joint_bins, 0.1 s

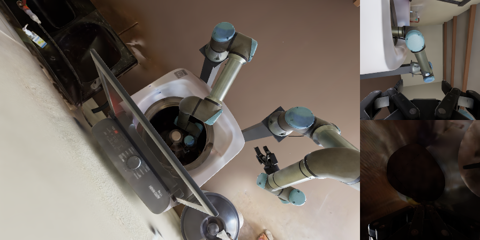R joints 113 14 67 -175 -72 -146, 459 129 28, -6 31 -95, -17 -94 -30, 0. L joints 115 -58 126 -65 -142 -80, 213 319 666, -21 -98 5, -11 7 99, 88. Camera 607 87 1806, -11 -14 -98, -79 61 0

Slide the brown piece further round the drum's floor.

128 124 132 131 126 125 0 128 128 128 128 128 128 255
